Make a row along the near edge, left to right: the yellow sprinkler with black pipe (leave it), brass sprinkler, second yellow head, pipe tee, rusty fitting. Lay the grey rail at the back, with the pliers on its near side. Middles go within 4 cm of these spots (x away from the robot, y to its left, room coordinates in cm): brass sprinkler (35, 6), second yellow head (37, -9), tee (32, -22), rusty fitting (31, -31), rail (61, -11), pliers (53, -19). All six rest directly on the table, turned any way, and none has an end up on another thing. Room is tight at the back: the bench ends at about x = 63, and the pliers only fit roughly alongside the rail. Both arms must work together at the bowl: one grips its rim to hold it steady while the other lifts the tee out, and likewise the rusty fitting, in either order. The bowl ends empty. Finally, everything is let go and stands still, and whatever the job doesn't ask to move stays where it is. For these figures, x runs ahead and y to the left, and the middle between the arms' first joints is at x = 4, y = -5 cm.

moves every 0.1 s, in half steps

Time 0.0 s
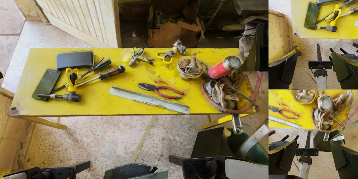C568 R580581302500588548600497506087 L404579294497587549600502504087

R483518516507504499460 L521506507503512499460
R467534530513506500460 L544512511505524498460
R452548541518508500473 L561518513505534498460
R447538551524512501500 L570514513509540500483
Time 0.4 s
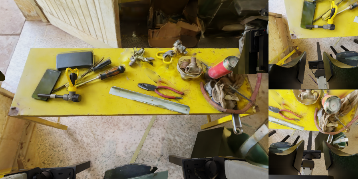C568 R575590305499588547600498506047 L409583295501589546600501495038

R451530556529514501500 L570506513512540499490
R453530561530516502500 L570506513513540497500
R453532561528518503500 L571508514513540497500
R454528559528516503500 L570510513511540497500
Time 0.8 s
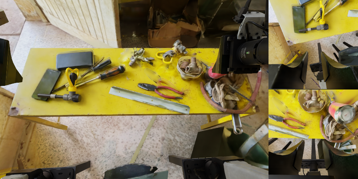C568 R566600312500585552600498503047 L419587297509589546597502476033

R459530558526516502500 L574518518506542496500
R463536555520516501500 L577526522505544496500
R471532548515514501500 L569528522502540496500
R483516538513510500500 L577534522500544496500
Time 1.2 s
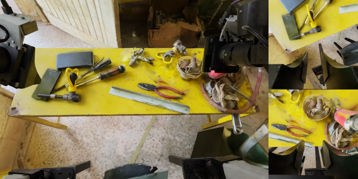C568 R560606317502582557600499499047 L429592299518589543591502458033

R493508526509508500500 L582536524500548496500
R498498517507506499500 L570528518503540495500
R498490508506504501500 L573528515503542495500
R500484500506502501500 L579530516503544495500
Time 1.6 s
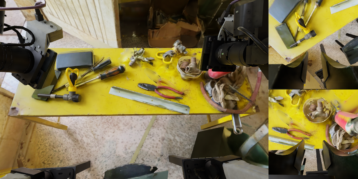C568 R560607319502581559600499497047 L439596301526589538581501442033

R500484500 L571526514501540494500
R500484500 L576532514501542494500
R500484500 L578532515501546494500
R500484500 L569526511501540494500
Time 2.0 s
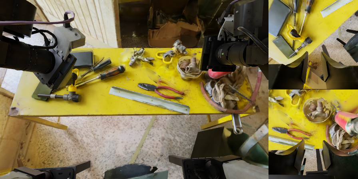C568 R560607319502581559600499497047 L447600303532589533571501429033

R500484500 L578520515504542493500
R500484500 L584512521506546492500
R500484500 L576504519506540492500
R500486500 L581508522506544492500
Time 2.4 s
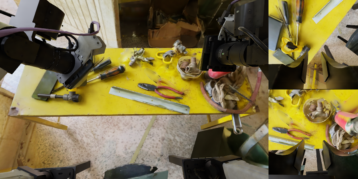C568 R560606319502580559600499497047 L458606304538589525556500417033

R500488500 L584510521507546490500
R499490502 L575504516507540490500
R501492503 L580512514505544491500
R501492503 L587512515505546491500
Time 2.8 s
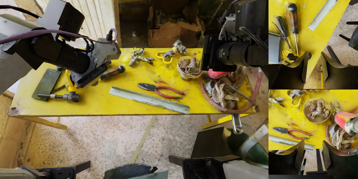C568 R560606319502580560600500497047 L468610307543589518538500408033

R501492503 L576508514505540491500
R501492503 L578518502496544494500
R499492502 L575524489491548495500
R499492502 L587528493491556495500
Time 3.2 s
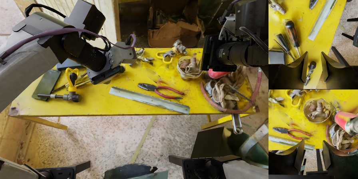C568 R560606319502580560600500497047 L479614310546588509519500402033

R499492502 L591536486490560497500
R501492503 L565524484491546495500
R499492502 L560524484491546495500
R499492502 L558524483491548495500
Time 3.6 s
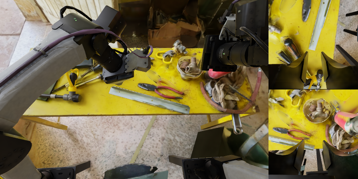C568 R560606319502580560600500496047 L488620311546589499500499400033

R499494502 L571540489491550495500
R499494502 L569556479488546496500
R499494502 L550546474488536498500
R499494502 L532540476490522497500
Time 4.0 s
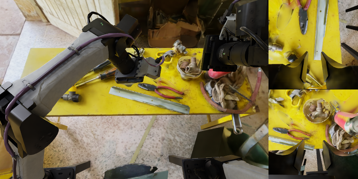C568 R560605319502580560600500496047 L498628312545589489479498402033

R499494502 L523532485495512497500
R499494502 L520534488495506497500
R499494502 L520542488495504497500
R499496502 L520542488494504499500
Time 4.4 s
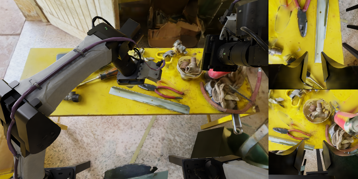C568 R560605319503580560600500496047 L499631312545589488477499403033

R499496502 L519538489
R499496502 L516528490
R498496504 L511526488494502499500
R498496504 L508524484493502501500
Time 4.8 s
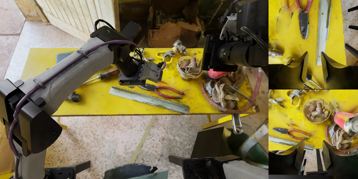C568 R560605319503580560600500496047 L500634313545588489476500403033

R498496504 L506514483493502501500
R498496504 L506502483494502499500
R498496504 L504496484494502499500
L504490484493502496500
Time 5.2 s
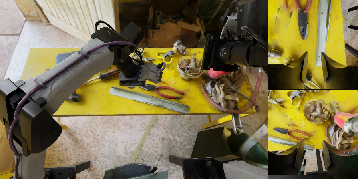C568 R560605319503579561600500496047 L500635313545589489476500403033

L504490484493502496500
L506490485495502497500
L506490485495502497500
L505490487495502497500
L506490485495502497500
L506490485495502497500
L505490487495502497500
L505490487495502497500
L506490485495502497500
L507490486495502497500
L507490486495502497500
L505490487495502497500
L506490485495502497500
L506490485495502497500
L516516477490504493500
L526542466488508489500
L525542464487508491500
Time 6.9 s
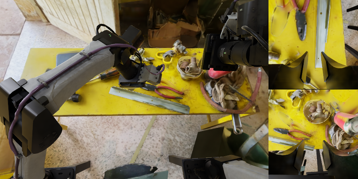C568 R560604319503579561600500496047 L500638311545588486476497403033

L527548469488506492500
L528544481493504492500
L522556480490504493500
L517546480489502495500
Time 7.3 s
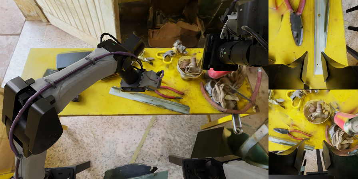C568 R560604319503579561600500496047 L502644310546588486475497403033

L518544482489502495500
L518542482491502495500
L516544477488502496500
L515542476488502498500
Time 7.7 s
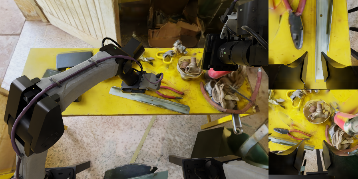C568 R560604319503579561600500496047 L502648311547587486474499403033

L515532476488502498500
L512524477488502498500
L508516480489500499500
L504514484491500500500
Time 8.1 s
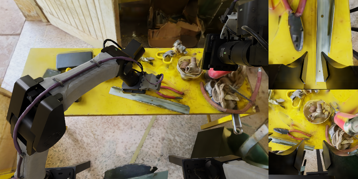C568 R560604319503579561600500496047 L503650311547587486474499403033

L499512488493500501500
L497510492495498502500
L494508495496498503500
L494508495
L495508493
L496508491
L496508491495498502500
L493508492495498502500
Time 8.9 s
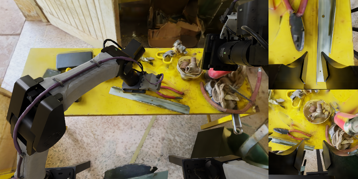C568 R560605319503579561600500496047 L503650311547587487474500403033

L494508490495498502500
L494508490494498504500
L497506489494498504500
L496506491
L496506491
L495506493
L496506491
L496506491
L496506491
L496506491
L496506491
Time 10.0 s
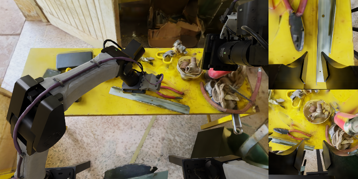C568 R560605319503579561600500496047 L503650311547587487475499403033

L496506494
L496504494
L498504495
L498504495
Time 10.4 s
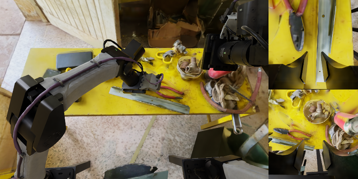C568 R560605319503579561600500496047 L503650311547587487475499403033

L497504496
L497504496
L497504496
L498504495
L498504495
L498504495
L497504496
L498502499499500502467
L500500500500500500467
L500500500500500500483
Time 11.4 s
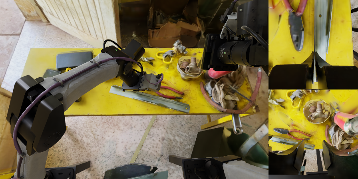C568 R560605319503579561600500496047 L503650311547587487475499403002

hold
hold
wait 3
L499470497496500503499
L497440492494500504499
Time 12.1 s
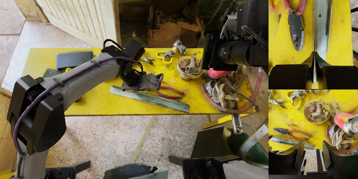C568 R560605319503579561600500496047 L503649311546588487475498403002

L497434492494500504499
L503416490494502499499
L508406488490504497499
L510406489489506495499
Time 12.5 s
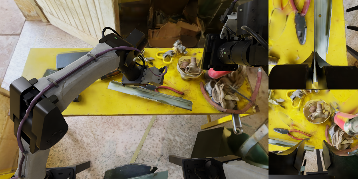C568 R560605319503579561600500496047 L503639313544589486476497403002

L495414504493500496499
L476426512496494500499
L466432518496490503499
L456440542505484498499
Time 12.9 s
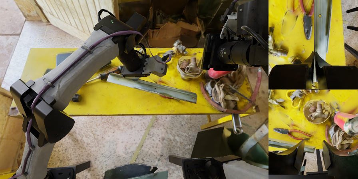C568 R560605319503579561600500496047 L502628317545589489478499402002

L450444558513478496499
L448450566519476494499
L449450573522474493499
L451446578525476490499
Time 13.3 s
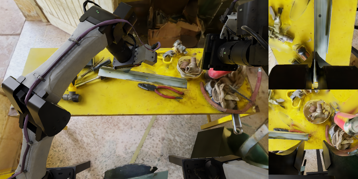C568 R560605319503579561600500496047 L493627326543590497490502400002

L452442584529476488499
L468442567526482489499
R481504511499506502500 L464442565529480488499
R462508521500510504500 L458440564531480489499
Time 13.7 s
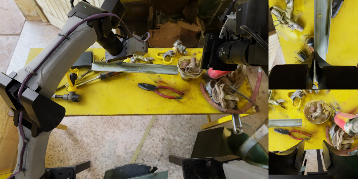C568 R559605320503579561600500496047 L485628334542591507501507400002

R450512528501514507500 L446436569533476488499
R442518526500518509500 L432420575538478488499
R435520525501522512500 L426408574540482487499
R431520525500524513500 L426404570542486488499
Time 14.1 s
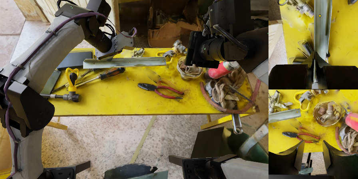C568 R548608324502580559599504491047 L473630342539590516513512402002

R428528517495526513500 L426406556539494486499
R429534511491528513500 L425412545534500486499
R439534505488528510500 L432416535532504485499
R441532506488528510500 L434420527531506487499
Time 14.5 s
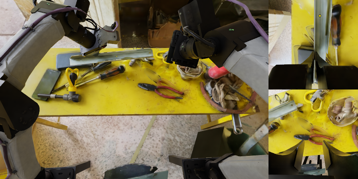C568 R534613327502582557598510481047 L458629346538590523520516403002

R444532505489528508500 L435420521531506487499
R441534506489528508500 L436420519531506487499
R439536505489526508500 L432420519533506488499
R441538506489526508500 L428422521532506490499
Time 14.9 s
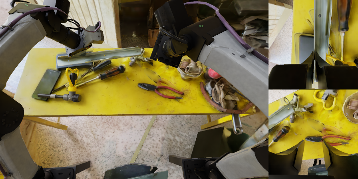C568 R521617331503583555594516471047 L444629346537589526523518404002

R441538506489526508500 L426424521532506490499
R467528499489522503500 L458424521531508491499
R467530499489522503500 L458426516531510491499
R464532500488522505500 L453426516531510491499
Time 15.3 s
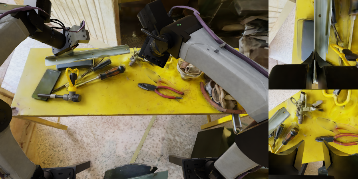C568 R512620334502584554590522462047 L432629347536589529525520405002

R448538505488524505500 L440426516531508491499
R466538496487518503500 L453426516529506492499
R467544494486518502500 L447426515530506493499
R468546497484518505500 L448426514530508493499
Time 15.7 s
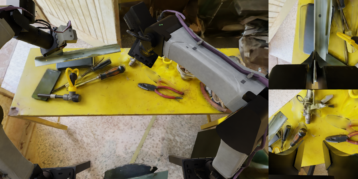C568 R502623337502585552585526455047 L421629347535588531527522406002

R454550506485520508500 L438428511530510493499
R460558508487514507500 L427434510530508493499
R469558509489508503500 L427442507528508494499
R480548512494504504500 L440450507525510495499
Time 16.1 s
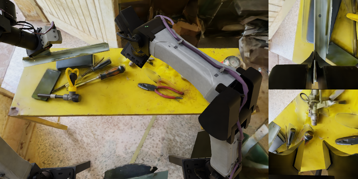C568 R496629340502587550581528449047 L409629347535587535529525408002

R483532516 L466448509525512495499
R489520508 L479456510523514494499
R495514502 L486464509520514492499
R499512497 L486468509520512492499
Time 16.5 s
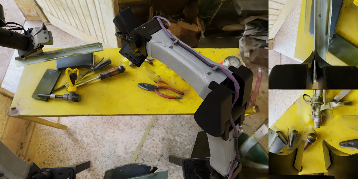C568 R494632343501586551580530448047 L400629347535586537527529408002

R501514494 L486474509517510493499
R501514494 L493478510515510492499
R502516492494500499500 L502476510515510492499
R507514490494500499500 L508476511514510491499
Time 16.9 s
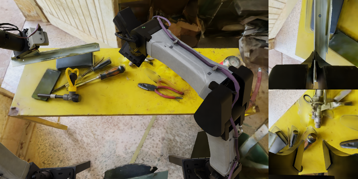C568 R494631343501586551580531448047 L397628346535585538527530409002

R514514489493500496500 L511478513514508491499
R520512488491500495500 L512478511514508491499
R525512486492500494500 L511478510513508493499
R525512486492500494500 L511478510513508493499
R523512485492500494500 L510476512513508493499
R523512485492500494500 L510476512513506493499
R523512485492500494500 L510476512513506493499
R523512485492500494500 L510476512514506491499
R523512485492500494500 L510476512514506491499
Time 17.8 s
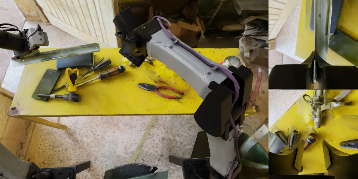C568 R494632342501586551580530448047 L397629346535585538526530408002

R521510486491500495500 L510476512513506493499
R517504489493500496500 L510476512513506493499
R514498491 L510476512513506493499
R512496495 L510476512513506493499
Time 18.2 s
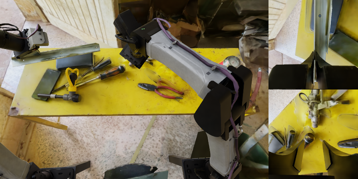C568 R495633341502587549580528448047 L398629346535585538526530408002

R512496495 L510476512513506493499
R512496495 L510478512513506493499
R511496497 L506478510512506495499
R511496497 L504480506508504497499
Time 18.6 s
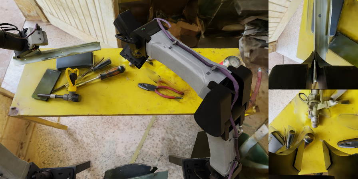C568 R495633341502587549580528447047 L398628347538583540525532409002

R509496496 L502482505507502499499
R511496497 L502482505507502499499
R511496497 L502482505507502499499
R511496497 L503482504505502498499
R511496497 L501484503
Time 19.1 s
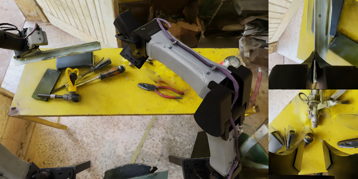C568 R495633341502587549580528447047 L399628347539583540525532409002

R511496497 L501484503
R509496496 L500484504
R505494496 L501484503
R500494496 L500484504
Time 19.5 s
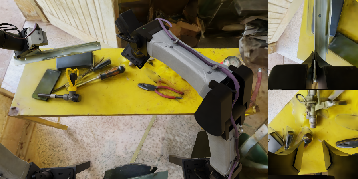C568 R496634341503588548580526447047 L399628347539583540525532409002

R499494497 L500484504
R499492497 L501484503
R499492497 L501484503
R499492497 L500484504
R499492497 L501484503
R499492497 L501484503
R499492497 L501484503
R498492499 L501484503
R498520508500496500500 L500484504
R496550521 L501484503
R497568528499496502500 L501484503
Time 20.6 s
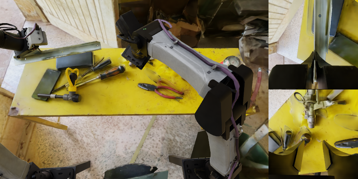C568 R497635341503588547581525448047 L399628347540583540525532409002

R488570545503496504500 L499484502
R481572553504496505500 L499486502
R477574553504496505500 L499486502
R475558544504496505500 L501484503
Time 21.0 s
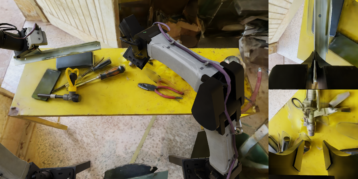C568 R497643345502588547582526449047 L399628347540582540525532409002

R477546540506498505500 L501486503
R478536538509498505500 L501486503
R480538539507500504500 L501486503
R483546536 L501486503
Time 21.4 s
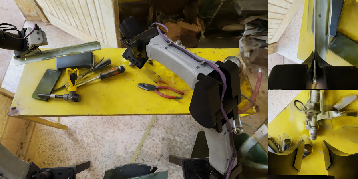C568 R496645347500587549582528450047 L399628347540582540525532409002

R485550533 L501484503
R487542529 L501486503
R486530527 L501486503
R486524527 L501486503
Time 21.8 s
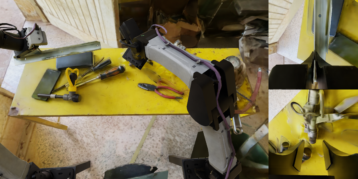C568 R496647348501588548582527450047 L399628347540582540525532409002

R490524520504500502500 L501486503
R493524514501502498500 L501486503
R495526511 L501486503
R495526511 L499486502
R495526511 L499486502
R495526511 L499486502
R495526511 L499486502
R495526511 L499486502
R495526511 L499488502
R495526511 L499486502
R495524511 L499488502
R495520511 L499490502
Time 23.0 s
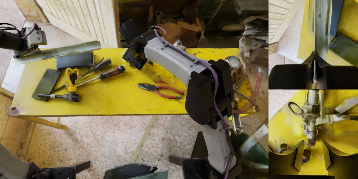C568 R496650348501588547582526449047 L399627347540582541525533409002

R495508511 L499492502
R495494511 L499492502
R495494509 L499492502
R496496507 L499492502
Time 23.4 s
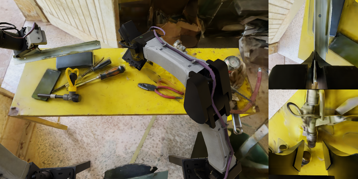C568 R496651349501588547582526449047 L399627347540582541525533409002

R496496507 L499494502
R499496506
R496496507
R496496507
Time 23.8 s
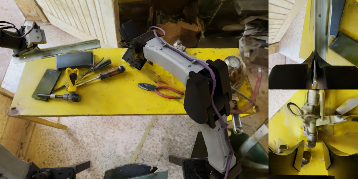C568 R496651349501588547582526449047 L399626348540582542525534409002

R497496505 L502502496
R499496506
R499498506
R497498505
R497498505 L502502496
R497498505 L501504498
R497498505 L501504498
R497498505 L501504498
R499498506 L501504498
R499500502500500500460 L501504498
R501500498497500501460 L501504498
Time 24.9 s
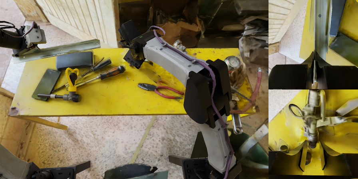C568 R496651349502588548582526449028 L399625348540582542525535409002

R499500497497500501470 L501504498
R500500496497500501476 L501504498
R500500496497500501476 L501504498
R500500496497500501476 L501504498
R500500496 L501504498
R500500496 L501504498
R500500496 L501504498
R500500496 L501504498
R500500496 L501504498
R500500496 L501504498
R500500496 L501504498
R500500496 L501504498
R500500496
R500500496
R500502496
R500458496500498500490
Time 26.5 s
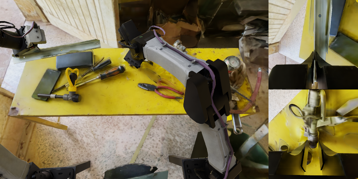C568 R496651349502588547582526449025 L399626348540582542525534409002

R497414496501496503490
R491376491506498501490
R486350488511502501490
R481378459508502497490
